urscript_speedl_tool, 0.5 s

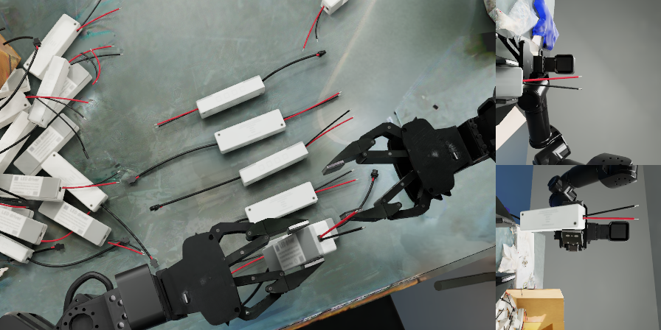R 102 713 117, -93 -9 -35, -35 1 94, 47. L 54 643 51, 94 1 34, 34 -1 -94, 31. Camera 975, 0 98 20, 100 0 0

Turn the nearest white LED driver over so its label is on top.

speedl(in_tool([-0.014, 0.029, -0.015, 0.02, -0.34, 0.00]), a=5) # right
rq_move(142) # right
speedl(in_tool([-0.106, 0.014, 0.028, 0.00, -0.43, -0.01]), a=5) # left
rq_move(255) # left
